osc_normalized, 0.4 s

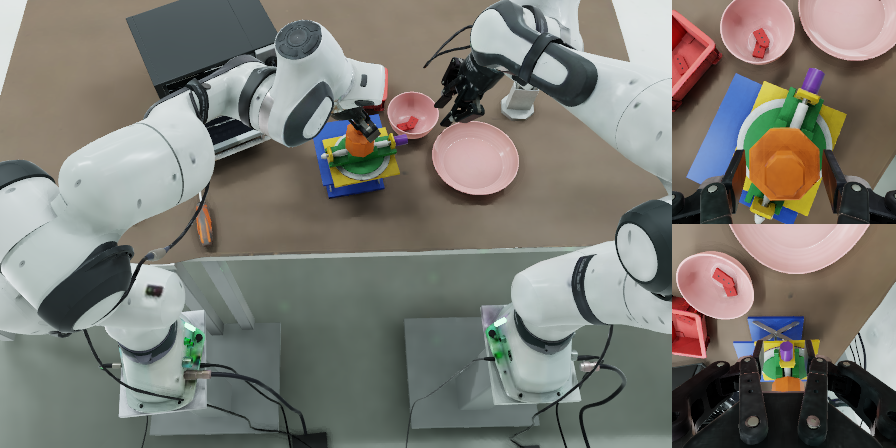R 380 -208 195, -8 41 -91, -99 -17 1, 41. L 344 -40 213, 21 -31 -93, -83 -56 0, 58. Camera -317 18 1165, 42 0 -91, -2 -100 -1

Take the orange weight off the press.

[0.026, -0.175, 0.072, -0.042, -0.003, -0.053, 0.05, 0.000, 0.000, 0.000, 0.000, 0.000, 0.000, -0.32]
